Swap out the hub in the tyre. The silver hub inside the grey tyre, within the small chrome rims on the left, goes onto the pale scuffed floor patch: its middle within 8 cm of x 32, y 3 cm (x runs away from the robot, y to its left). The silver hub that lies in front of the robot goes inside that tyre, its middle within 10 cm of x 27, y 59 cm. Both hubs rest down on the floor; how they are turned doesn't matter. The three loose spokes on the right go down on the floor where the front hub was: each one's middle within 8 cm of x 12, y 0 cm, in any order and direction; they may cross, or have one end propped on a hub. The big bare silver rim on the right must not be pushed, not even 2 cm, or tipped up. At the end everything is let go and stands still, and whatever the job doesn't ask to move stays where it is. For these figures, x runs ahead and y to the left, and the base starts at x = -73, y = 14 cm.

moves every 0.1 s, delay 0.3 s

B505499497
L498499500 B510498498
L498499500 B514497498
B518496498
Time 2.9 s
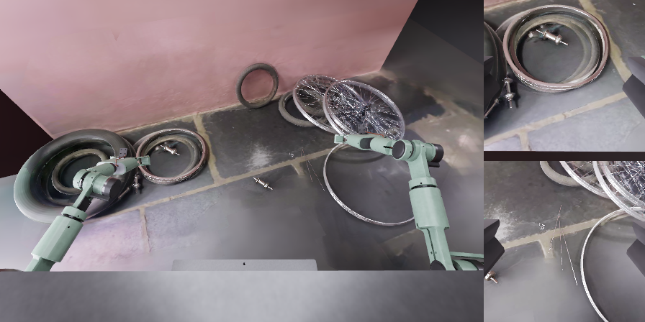C555 R609684409501569573600499500077e612639271 L389699396502570572600500497077e383640258 E500556

B519496498
B520496498
B520496497
B520495497
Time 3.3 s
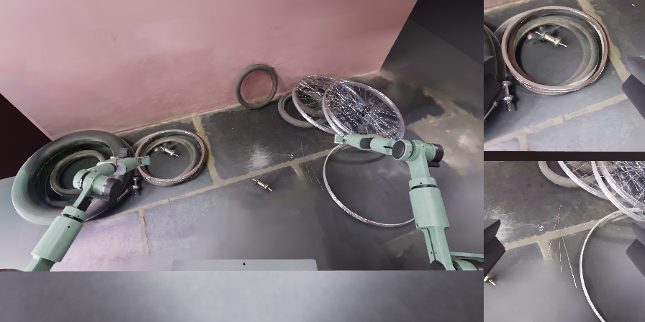C555 R606685407501569573600499500076e610639269 L387700394501570571600500498077e381641256 E500556

B520495498
B520495498
B520495498
B520496498
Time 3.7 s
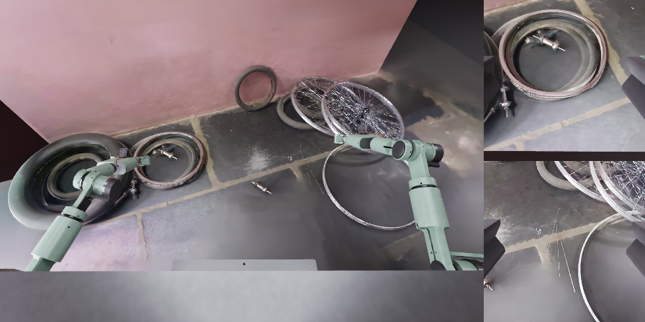C556 R607685404501569573600499501076e611640266 L387700390501570571600500498077e382642252 E500556

B519496497
B519496497
B519495497
B520495498
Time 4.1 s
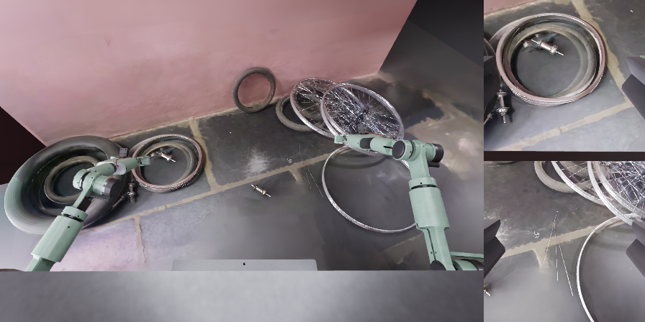C555 R606683411501569573600499501076e611638272 L387698396501570571600500498077e382639258 E500556

B520495498
B520495498
B520496498
B520496498
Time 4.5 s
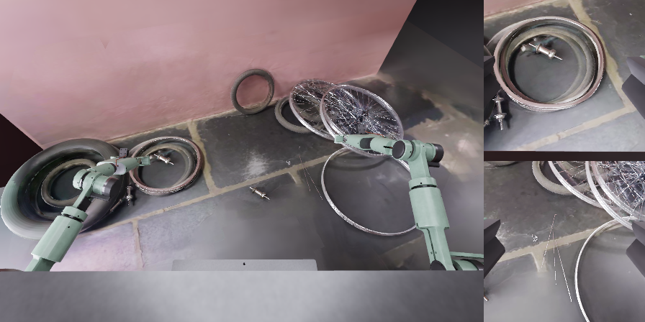C555 R606685412500569573600499501076e611640273 L387700397501570571600500498077e382642259 E500556

B520496498
B520495497
B520495497
B519495498
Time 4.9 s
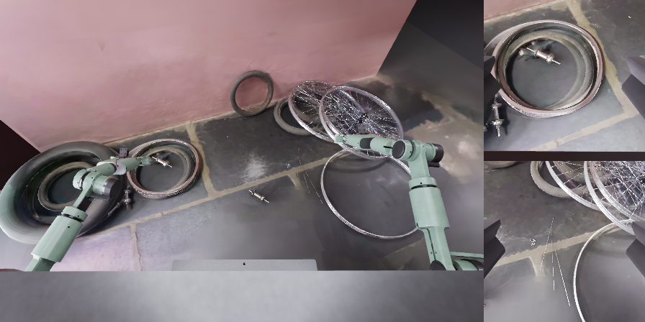C556 R608685406500569573600499501076e613639268 L389700391501570571600500499077e384641253 E500556

B519495498
B519496498
B520496498
B520496497
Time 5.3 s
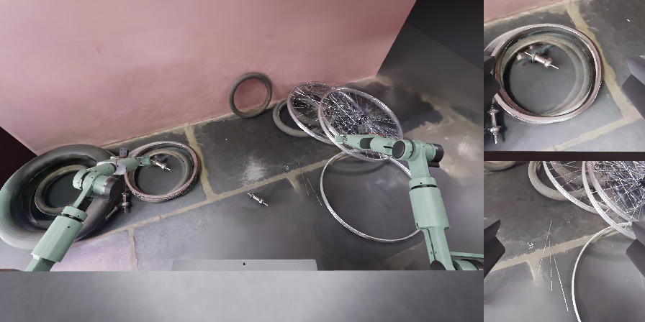C556 R608684408500569573600499501076e613638270 L389699393501570572600500498077e384640255 E500556

B520495497
B520495498
B520495498
B520495497
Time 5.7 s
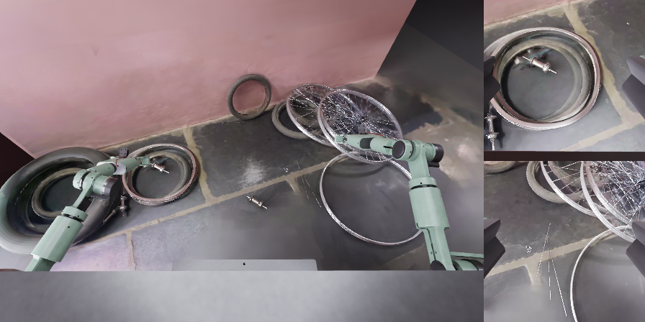C556 R609686408500569573600499501076e615640270 L390701393501570572600500499077e386642254 E500556

B520496497
B520496498
B520496498
B519495498
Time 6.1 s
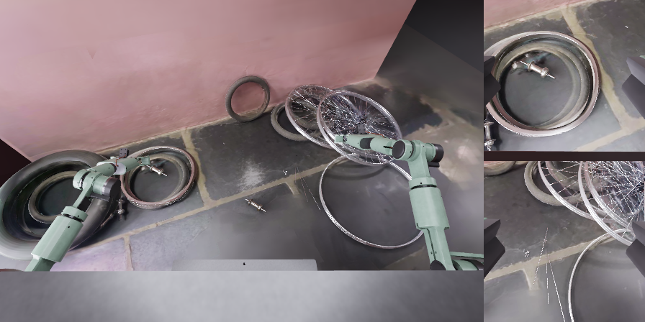C557 R606689410500569573600499502076e612644272 L387704392500570572600500500077e384645254 E500556

B519495498
B519495497
B520495498
B520496498
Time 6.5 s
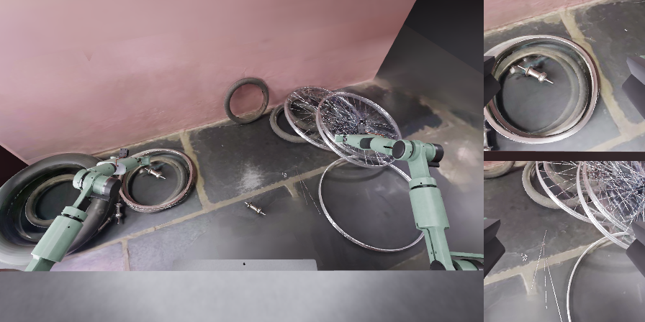C556 R607685405501569573600499501076e611639267 L388700391501570572600500498077e382641253 E500556

B520496498
B520496498
B520495497
B520495497
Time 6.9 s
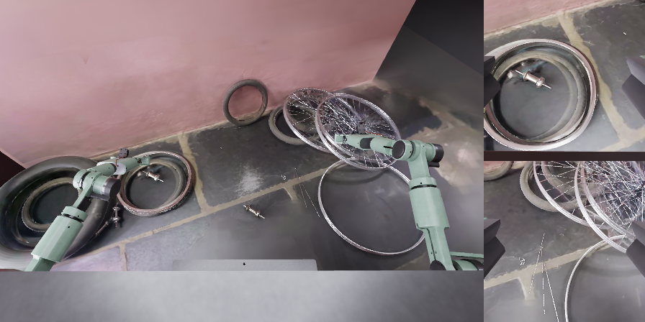C556 R607685407500569573600499501076e611639269 L387700392501570572600500498077e382641254 E500556

B520495497
B520495498
B520496498
B519496498
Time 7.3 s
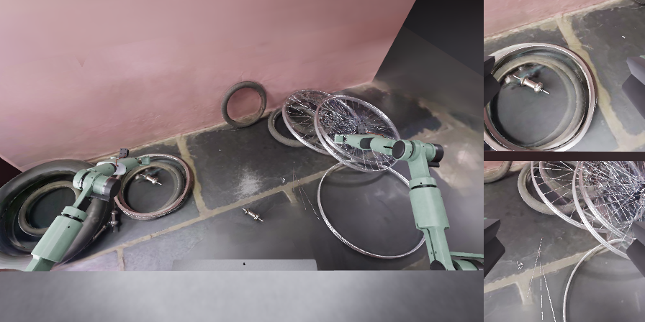C556 R606686404501569573600499500076e610640266 L387701390501570572600500498077e381642252 E500556

B519496498
B519496498
B520495497
B520495497
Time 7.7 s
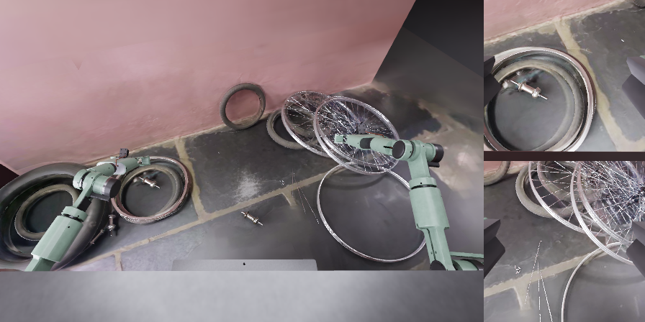C556 R607681408500569573600499501076e612636269 L387696392501570572600500499077e383638254 E500556

B520495497
B520495498
B520496498
B520496498
